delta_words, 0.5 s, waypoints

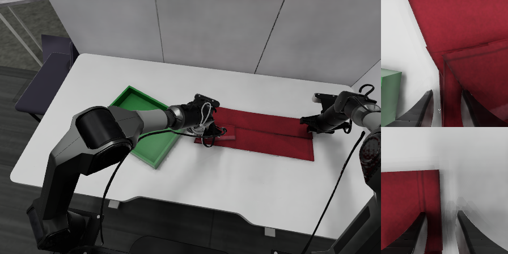R 447 686 363, 8 98 18, 98 -5 -19, 26. L 35 680 357, 6 95 29, 92 6 -38, 26. Camera 708, 0 88 48, 100 0 0

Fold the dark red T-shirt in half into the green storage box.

R left 2 down 6 near 6 tipnear 1 ccw 1 open 1 L left 6 down 6 near 2 tipnear 1 ccw 1 tipleft 1
